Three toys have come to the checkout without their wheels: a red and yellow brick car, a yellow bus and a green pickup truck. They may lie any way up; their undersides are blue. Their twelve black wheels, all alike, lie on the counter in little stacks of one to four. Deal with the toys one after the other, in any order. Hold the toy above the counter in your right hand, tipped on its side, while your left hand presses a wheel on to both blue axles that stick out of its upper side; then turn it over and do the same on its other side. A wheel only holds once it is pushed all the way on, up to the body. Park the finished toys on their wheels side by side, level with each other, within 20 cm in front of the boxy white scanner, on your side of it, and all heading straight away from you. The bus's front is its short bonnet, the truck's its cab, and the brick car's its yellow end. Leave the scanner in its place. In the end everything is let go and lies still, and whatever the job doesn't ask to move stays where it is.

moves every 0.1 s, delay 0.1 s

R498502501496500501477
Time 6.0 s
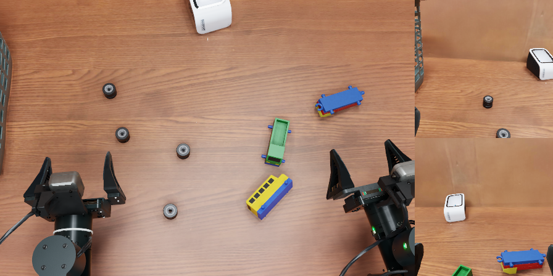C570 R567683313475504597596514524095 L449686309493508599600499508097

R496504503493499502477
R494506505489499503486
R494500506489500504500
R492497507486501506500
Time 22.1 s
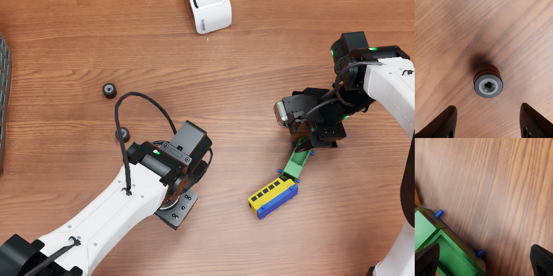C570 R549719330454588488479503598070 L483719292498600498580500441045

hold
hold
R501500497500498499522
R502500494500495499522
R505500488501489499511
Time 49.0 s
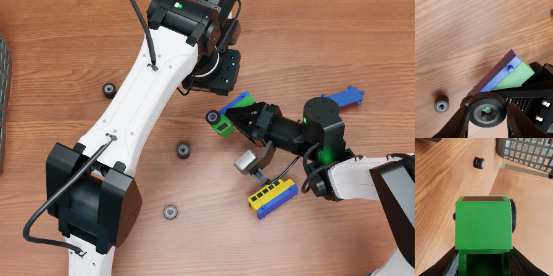C570 R514704338416525547471404499032 L510689339527596506592476469027

L523512503498498496500
L518512503497498497500
L514514503497499498500
L512516503497500498500
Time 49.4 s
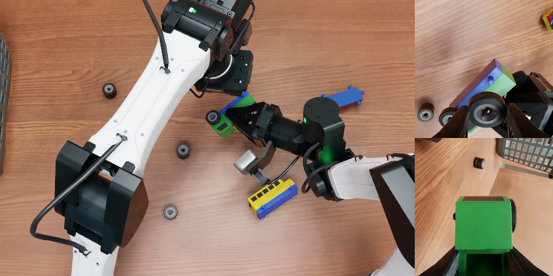C570 R514704338416525547471404499032 L514691339529595507592474471027

L511517503498500498500
L511519501497501499500
L510520498496501499500
L509517499497501499500
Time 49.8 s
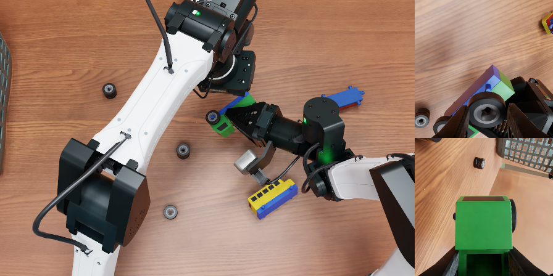C570 R514704338416525547471404499032 L516692340530595508592473472027

L507516499496501499500
L506513499497501499500
L507512500497501499500
L506512500497501499500
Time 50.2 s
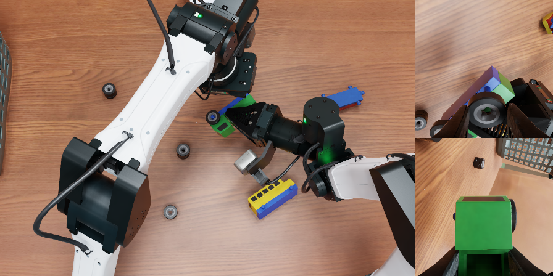C570 R514704338416525547471404499032 L516693340530595508592473472027

L506511500497501499500
L506509500
L504506500
L503501501
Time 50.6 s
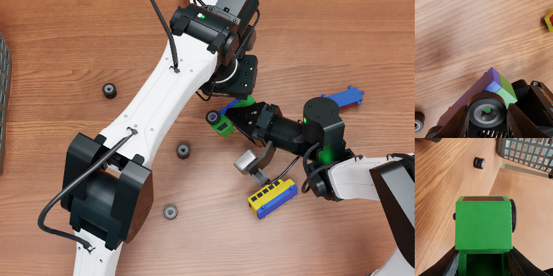C570 R514704338416525547471404499032 L517696340531595505592472472027

L502498501
L501498501
L501498502
L500498502
L500498502
L500498502
L500498502
L500498501
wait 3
L500500501
L500501501
L500504500499500501500
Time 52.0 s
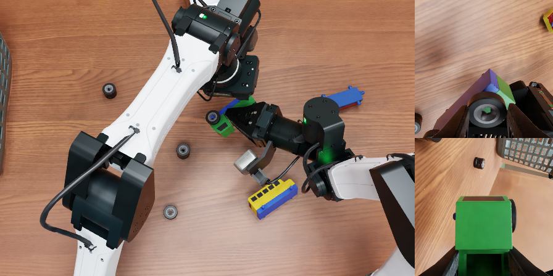C570 R514704338416525547471404499032 L518696340531595505592471472027

L499507500
L500510500497500502500
L500512499497500502500
L500510498497500501500
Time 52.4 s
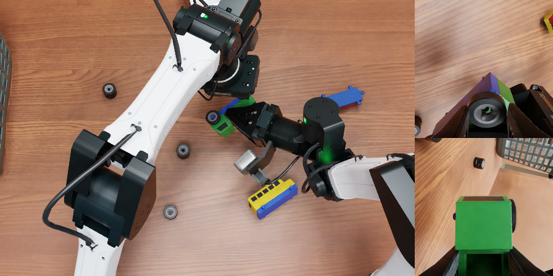C570 R514705338416526547471404500032 L518698340531595504592471472027

L500511497497500501500
L501513497496501501500
L502516497496501501500
L502515498496501501500
R500496500 L501513497496500501500
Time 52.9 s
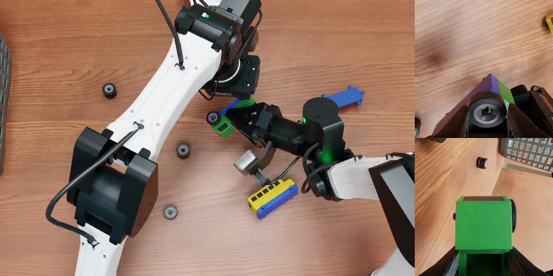C570 R515706338416527548470405501032 L519699341531595504592471472027

R499496499 L501512497496500501500
R499496499 L500512496496500501500
R499496499 L500512496496501501500
R499496498 L500512496496501501500
R499496498 L500512496497501501500
R499496498 L500512496496500501500
R499496498 L500512496496500501500
R499496498 L498507496497500501500
R499496498 L496503497
R499496498 L494494497499500500500
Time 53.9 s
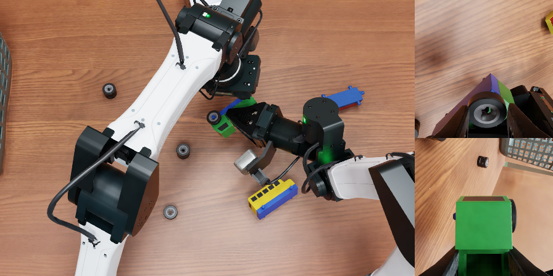C570 R515706338416527548470405502032 L519699341531595503592471472027

R499497499 L492486498
R500498501 L495489498500500499500
L498493498
R502502502 L499496499
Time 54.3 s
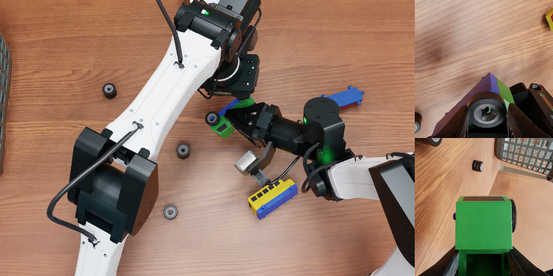C570 R514704338415525546472404499032 L518697340531595502592471473027

R502502502 L499496498
R502502502 L499495498
R502502502 L499496498
R502501502 L499496498
R501501502 L498496498
R501502501 L498496498
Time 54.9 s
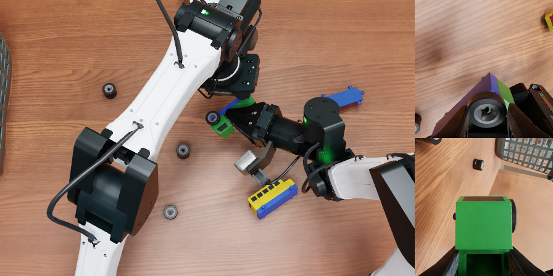C570 R514704338415525547471404499032 L518697340531595502592471473027

L498496497
L498496497
L498496498
L498495500
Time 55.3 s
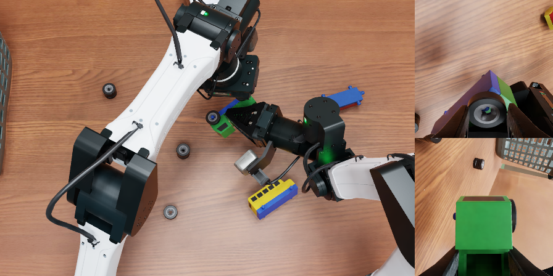C570 R514704338415525547471404499032 L518698339532595501591470473027

R500502500 L498494501
R500503500 L498494501
R500502500 L499494501
R501503501 L499495501
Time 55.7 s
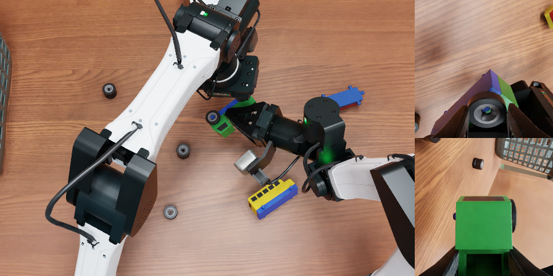C570 R514704338415525547471404499032 L518697339532595501591470472027

R501503501 L499497501
R501503501 L499499501
R501503501
R501502500
R501502500
R501502500
R501502500
R501502500
R501502500
R501502500
R501502500 L499500501501499501500
R500502500 L498500502
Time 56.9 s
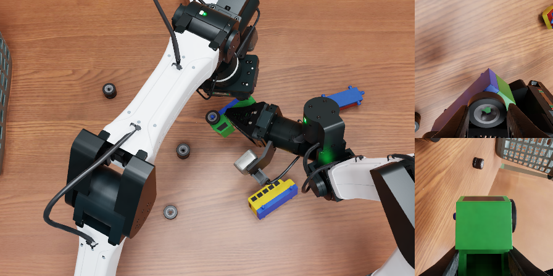C570 R514704338415525547471404499032 L518697340532595502591470472027

R500502500 L499502501
R500502500 L499504501
L500507500499499501500
L501511500498500501500
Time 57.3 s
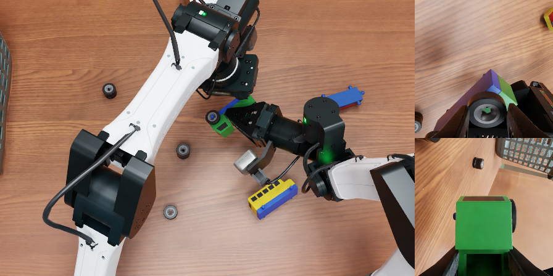C570 R514704338415525547471404499032 L518697340531595503591471472027

L501511500
L503513500497500500500
L504516500496500500500
L504519500495500500500
L504519500495500500500
L504519500496500500500
L504518500496500500500
L504519500495500500500
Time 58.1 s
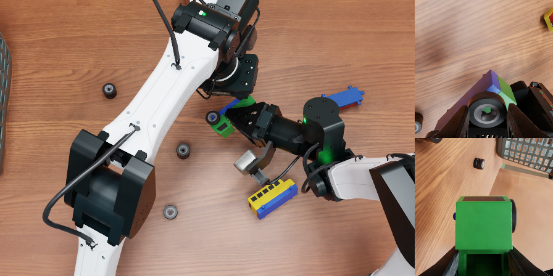C570 R514705338416525547471404499032 L518696340531595504591471472027

L503519499495500500500
L503519499495500500500
L503517499495500500500
L502514498496500501500
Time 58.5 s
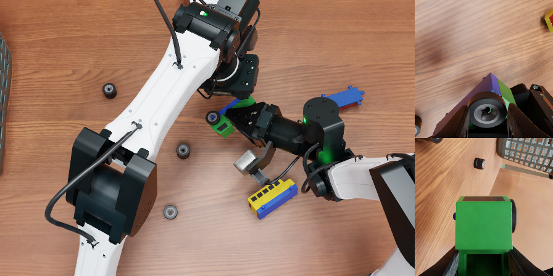C570 R514705338416526547471404500032 L518698340532595503591470472027

R500497499 L502510498497500501500
R499496498 L501507498
R499496498 L500504499
R499496498
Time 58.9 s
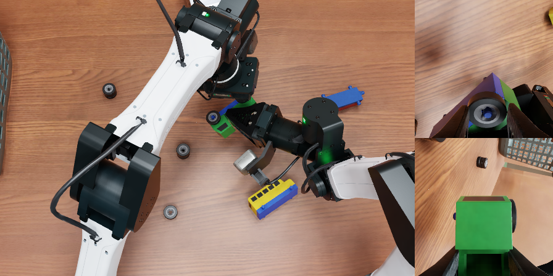C570 R515706338416527548470405501032 L519701340532595499591469473027

R499496498
R499496498
R499496499 L498498500
R499496499 L498496500
R499496498 L498496500500500500529
R499496499 L498496500501500500529
R500498501 L499496500501500500515
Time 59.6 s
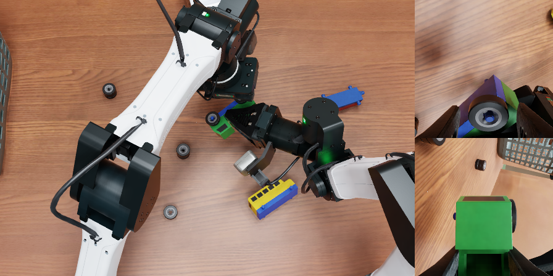C570 R514705338415526546471404500032 L518701340531595499592470473048

R501501502 L500496500
R501501502 L500496500
R501501502 L500496500
R501501502 L498488500
R501501502 L495481499
R501501502 L492471500
R502501502 L489462502503501499500
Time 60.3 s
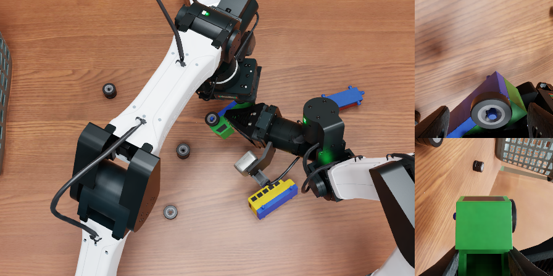C570 R514704337415525546471404499032 L517700338530595497592471474055

R502501502 L479466499505503499500
L470473495506505500500
L470478493506505501500
R500500500494502504490 L467480488506507502500
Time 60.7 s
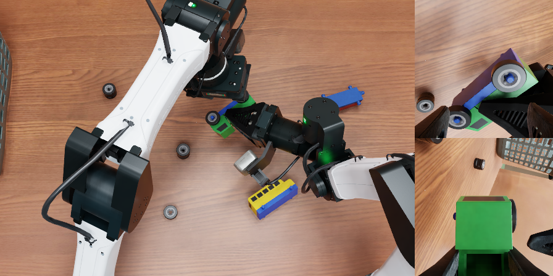C570 R514705338416526547471404499032 L510695336527596495593473474055

R500500500488503507490 L465483484506509503500
R500501499482505510490 L460487480506510504500
R500503499483504508490 L469486487506508503500
R500503499475506512490 L474491484507508503500
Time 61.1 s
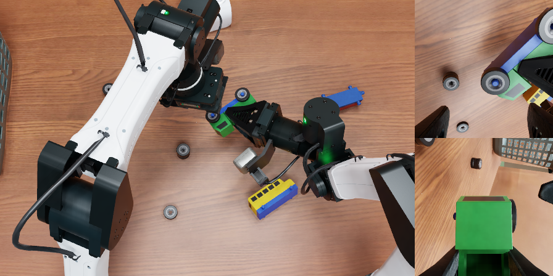C570 R514704338416525548476403508032 L499695331522597494592477469055

R500503499468508517490 L476499478506509503500
R500502499460510521490 L473504472506510504500
R499503498467508517490 L480499482506508503500
R499503498465509518490 L486502481506507503500
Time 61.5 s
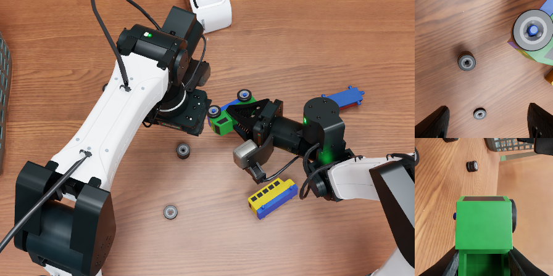C570 R514705338416526547494408539032 L490698321515599493590483461055

R499503498463509519490 L490509479506507503500
R500503499458511522490 L490515470505508504500
R500503499466509518490 L493508479505507503500
R500503499464509518490 L496509478505507503500
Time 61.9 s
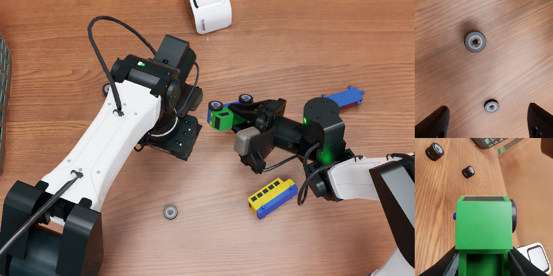C570 R514706338416527547511423563032 L487704314511599493589487457055

R500503499462510520490 L497512477506507503500
R500503499458511522490 L496517470505508504500
R500503499465509518490 L497510479505506503500
R500503499463509519490 L497511480505506503500
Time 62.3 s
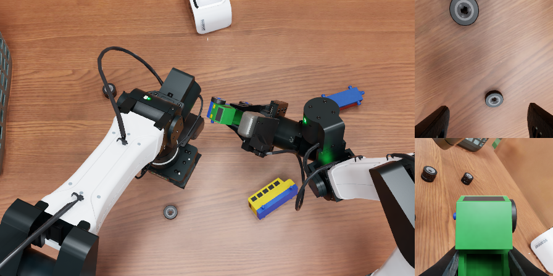C570 R514706337416528546530452582032 L485712305506600494587491451055

R500503499459510521490 L497514478505506503500
R500503498456511523490 L497517473504507503500
R499503498448514528490 L497517477504506503500
R499503498442515531490 L498516482504505502500
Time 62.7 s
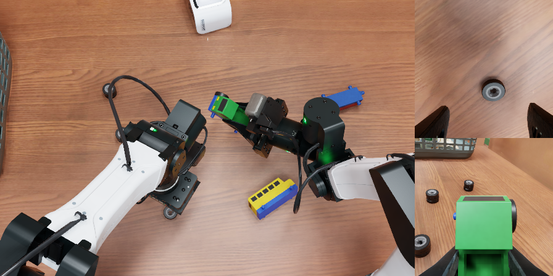C570 R514706336415528545547497588032 L484720295501600495583496444055

R500504498453512524490 L500509490504503501500
R500504499450513526490 L501506495504502500500
R500504498444515529490 L502505499504501500500
R500504498436517534490 L502507499504501500500
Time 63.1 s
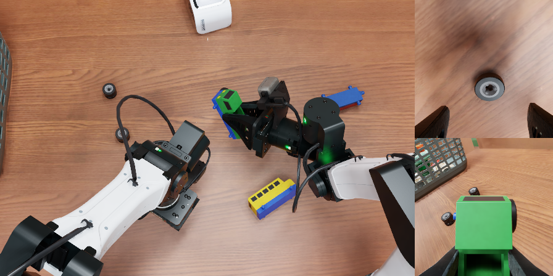C570 R513706335415528544552543573032 L483724292498600495581499442055

R501504499433518535490 L502508499503501500500
R500504498449513526490 L502505500
R500504498460510520490 L501506500
R500504498469508516490 L502508501
